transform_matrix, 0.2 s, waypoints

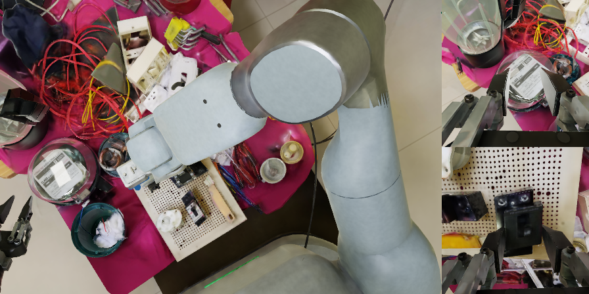R 314 -28 82, -6 -4 -100, 100 1 -6, 40. L 395 266 242, 65 -40 -64, -53 -85 0, 33. Camera 194 -57 1060, 12 -7 -99, -50 -87 0
right matrix: -0.009 0.998 -0.059 0.314 0.999 0.007 -0.041 -0.028 -0.041 -0.059 -0.997 0.082; gripper: 0.040
left matrix: 0.546 -0.529 0.649 0.395 -0.340 -0.849 -0.405 0.266 0.765 0.000 -0.644 0.242; gripper: 0.033

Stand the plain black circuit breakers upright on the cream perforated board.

right matrix: -0.007 0.998 -0.056 0.316 0.999 0.005 -0.043 -0.028 -0.043 -0.056 -0.997 0.078; gripper: 0.000
left matrix: 0.547 -0.530 0.649 0.395 -0.341 -0.848 -0.405 0.266 0.765 0.000 -0.644 0.242
